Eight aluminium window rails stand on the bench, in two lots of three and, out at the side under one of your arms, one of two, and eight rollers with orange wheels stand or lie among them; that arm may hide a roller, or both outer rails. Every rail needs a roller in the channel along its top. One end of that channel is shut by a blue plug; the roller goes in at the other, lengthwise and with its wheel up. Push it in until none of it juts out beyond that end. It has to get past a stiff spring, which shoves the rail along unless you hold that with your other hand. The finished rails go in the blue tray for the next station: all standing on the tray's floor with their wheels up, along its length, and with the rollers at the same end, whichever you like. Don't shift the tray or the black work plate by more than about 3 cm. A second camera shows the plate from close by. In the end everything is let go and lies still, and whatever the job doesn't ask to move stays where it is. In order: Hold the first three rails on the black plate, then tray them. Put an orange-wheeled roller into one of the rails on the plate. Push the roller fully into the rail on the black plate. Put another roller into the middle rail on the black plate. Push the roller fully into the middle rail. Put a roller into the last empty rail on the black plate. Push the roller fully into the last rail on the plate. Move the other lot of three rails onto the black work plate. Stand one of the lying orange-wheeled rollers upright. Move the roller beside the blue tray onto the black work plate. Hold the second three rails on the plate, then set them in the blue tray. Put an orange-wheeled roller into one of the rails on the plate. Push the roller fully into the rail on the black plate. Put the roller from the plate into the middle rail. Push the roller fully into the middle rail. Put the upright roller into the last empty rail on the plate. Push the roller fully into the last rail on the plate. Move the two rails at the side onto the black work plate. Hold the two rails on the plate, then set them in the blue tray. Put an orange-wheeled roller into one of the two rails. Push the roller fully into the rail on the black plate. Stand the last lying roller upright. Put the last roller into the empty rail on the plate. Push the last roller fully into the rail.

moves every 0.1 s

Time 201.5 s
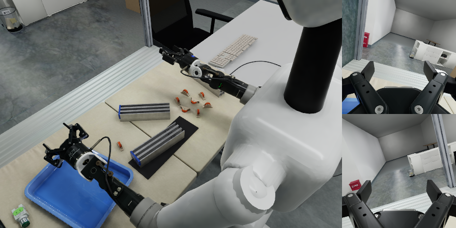C548 R491648489426494566563528573089e586661416 L396664375422499562440529425090e490664302

R509509495499496493460 L512504503495506501493
R518518490497492486460 L524509506490513502493
R525523489497491484460 L529513505488515503495
R525523488498491484470 L529513504488514503500
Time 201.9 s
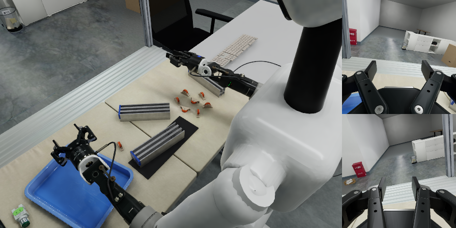C548 R496653486420508559559521578046e595661418 L404667378432505573429520433083e490664297

R525523487498491483482 L530512504488515503500
R525523487497491483493 L530512505488515503500
R525523488497490483500 L529512504488515503500
R525523488498490483500 L530512505488515503500
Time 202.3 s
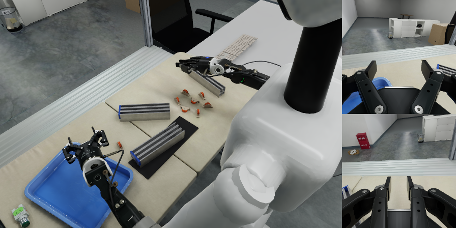C548 R506664480417534545550509586029e610657423 L418672381452518586413505451083e489664288

R526522488498491483500 L529512505488515503500
R526523487497491483500 L529512505488515503500
R525522488497490483500 L528511505488515503500
R525522488497490483500 L529510506489515503500
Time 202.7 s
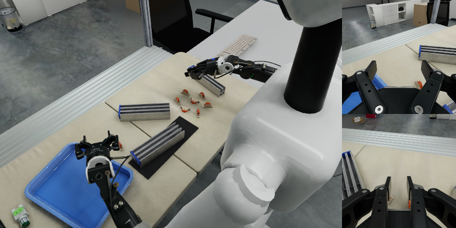C548 R516674475423556531539502592029e619651427 L431677383472532590404494472083e486661284

R525522488498491483500 L529508506489515503500
R525522487498491483500 L529509506489515503500
R525522487497490483500 L528508506489515504500
R525521488497490483500 L528508506489515504500
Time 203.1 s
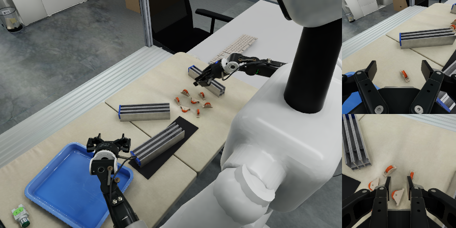C548 R526685468437575518525498597029e624645430 L443681385490547588401487496083e482658284

R524521490497491483500 L528507507489515503500e482485502
R524521490497491483500 L528508507489515503500e480483503
R524520490498491484500 L525507505489515504500
R524520490498491484500 L528507506489515503500
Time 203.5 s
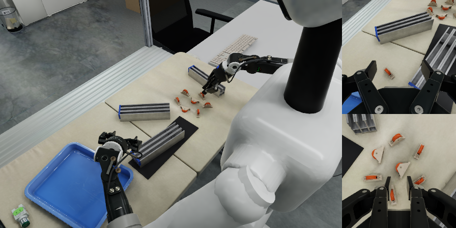C548 R534693464453588508513497599029e625641433 L454685387506560580403485518083e477654286

R524521489497491483500 L528508508489515503500
R523522490497491484500 L529508509489516503500e482482517
R516524493497491485500 L529507508489515503500e481479518
R510526496497491485500 L523506506489515505500
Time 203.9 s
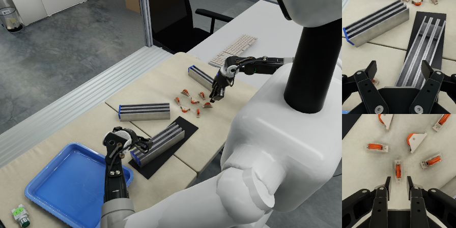C548 R545706459479598498497501600029e622640435 L467690390521575563411488545083e471648294

R501514498499495492500 L527507507490515503500
R497502500 L529507509490515502500
L517503507494509502500e490483518
L514502507496507502500e488481516
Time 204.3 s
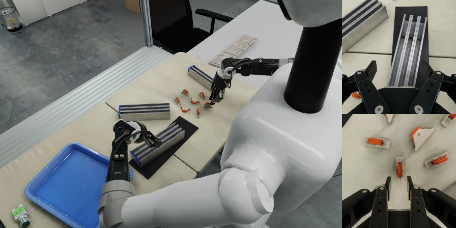C548 R545708459483599497494502600029e618641435 L477693392529582549421492561083e469644304

L511505503493509503500
L514505504494509502500
L511503505497506501500
L507506502497505501500e494485513
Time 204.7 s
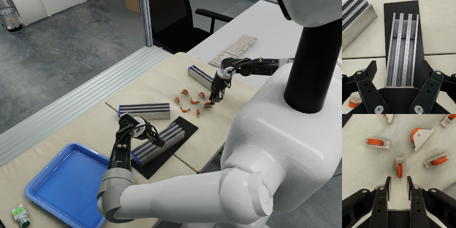C548 R544708459483598497494502600029e618641435 L481694393532586540427495568083e468641309

L505507501496505501500e492482514
L498504502497504502500
L502504503498504501500
L503506502497504501500
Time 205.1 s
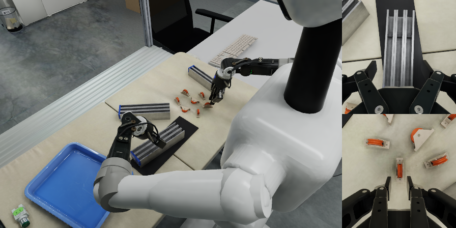C548 R544708459483598497494502600029e618641435 L483698393534588533432498574083e466636315

L503505502497504501500
L502504502498504501500
L501501501
L499499501
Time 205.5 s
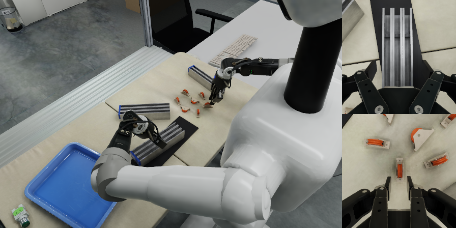C548 R544708459483598497494502600029e618642435 L484700394534589529436499576083e465631319

hold
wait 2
R500507502 L499507502
R500513503500499500500 L498513504
R500509502 L498509503
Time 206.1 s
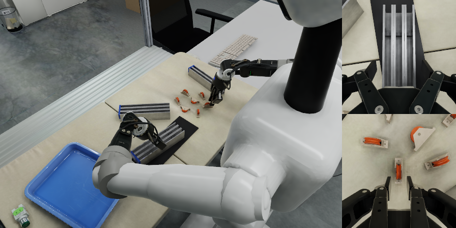C548 R544711459483598497493501600029e617642435 L483703395535589530435500576083e466631320

R500507501 L499507501
R500509501 L499509500
R501510500 L500510500e500493508
R501507499 L501509499e499490508
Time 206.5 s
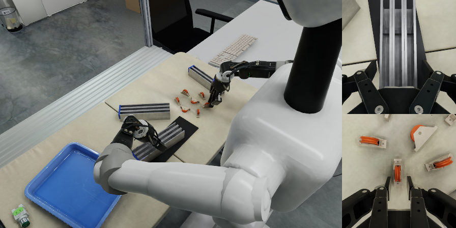C548 R544713459483598498493501600029e616643434 L484707395535589529436500576083e466630322

R501507499 L497505501
R502508500 L499506501
R502507499 L500505501
R502506499 L501503499499499500460e499492506
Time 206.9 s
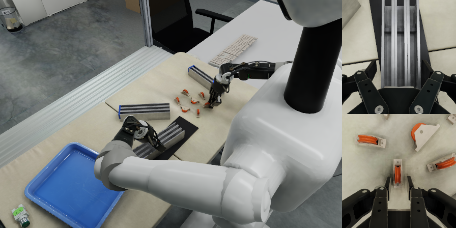C548 R544716459483598498493501600029e616644434 L483708395534589529435500576077e467629324

R502506499 L501502499499499500460e498488506
R502504500 L498498502500501502460
R502502500 L499498502501501501460
R502502500 L499499501501500500460
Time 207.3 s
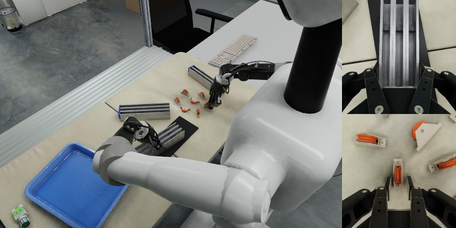C548 R544716459483598498493501600029e615645434 L483709395534590529435500576064e466627326

R501502500 L499499501500500500460
R501502500
R502502500
R502502500
R502502500
R502502500
R502502500
R502502500
R502502500
R502502500
R502503500
R502505500
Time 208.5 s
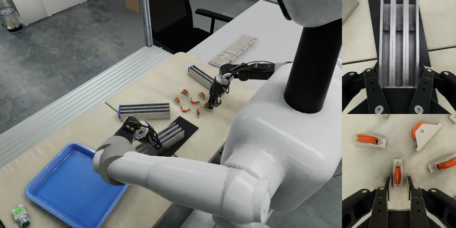C548 R544716459482598497493501600029e615645434 L483709395534590529435500576064e466627326

R502505500
R502505499
R503505499
R503505499
R503505499
R503505499
R503505499
R503505499
R503505499
R503505499
R503505499
R503505499
R503505499
R503501498
R503497496
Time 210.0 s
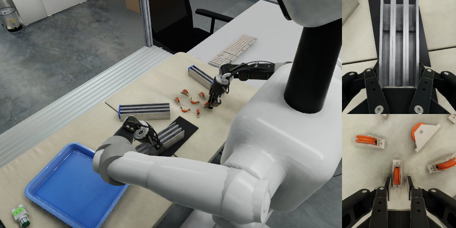C548 R544716459482598497493501600029e615645434 L483709395534590529435500576064e466627326

R503498496
hold
R501500501500500500477
R501500501500500500477
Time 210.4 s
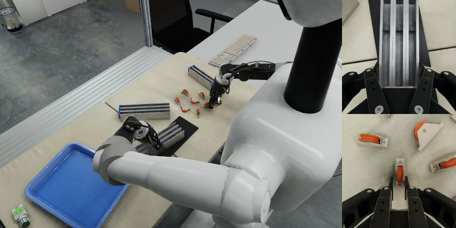C548 R544716459483598497493502600016e616644434 L483709395534590529435500576064e466627326

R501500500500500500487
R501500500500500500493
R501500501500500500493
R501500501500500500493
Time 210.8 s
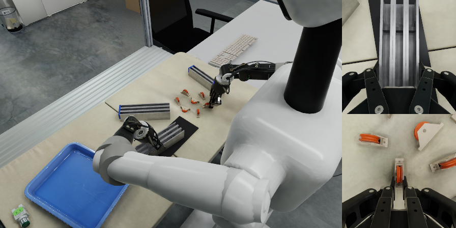C548 R544716459483598497493502600014e616644434 L483709395534590529435500576064e466627326

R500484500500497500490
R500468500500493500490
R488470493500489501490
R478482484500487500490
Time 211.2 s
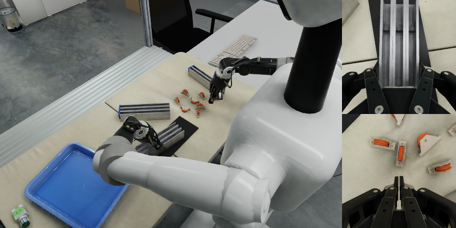C548 R542707456484599495481502598002e616641436 L483709395534590529435500576064e466627326

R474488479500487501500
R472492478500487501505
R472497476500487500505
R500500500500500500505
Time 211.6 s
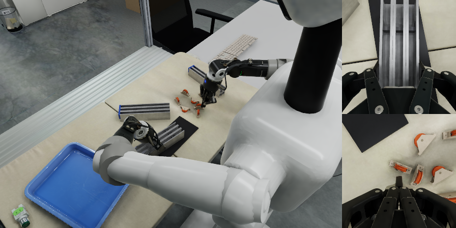C548 R533705447485599492465502594000e609643436 L483709395534590529435500576064e466627326

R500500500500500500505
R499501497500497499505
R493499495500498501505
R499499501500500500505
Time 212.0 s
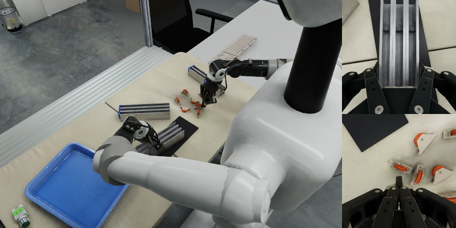C548 R533705447485599492465502594000e609643436 L483709395534590529435500576064e466627326

R499499500500500500505
R499500500500500500505
R499500500500500500505
R500500500500500500505
R500500500500500500505
R500500500500500500505
R500501506500506500528
R500502512500512500528
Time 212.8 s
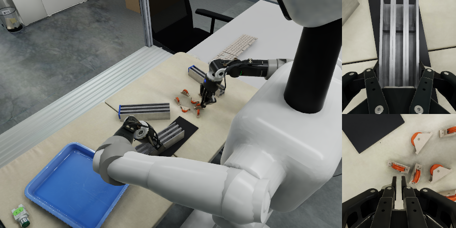C548 R532705449485599493471502596018e609643436 L483709395534590529435500576064e466627326

R501502508500508500517
R501502507500507500500
R500503509500509501500
R500503509500509501500
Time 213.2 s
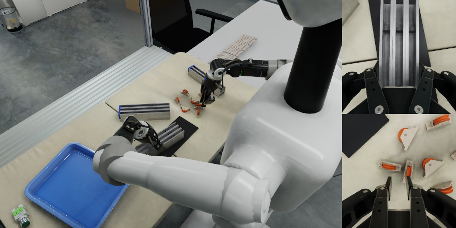C548 R533706452484599495482502598027e609644436 L483709395534590529435500576064e466627326

R501502505500505500500
R500502504500505500500
R500503506500507500500
R501503506500507500500
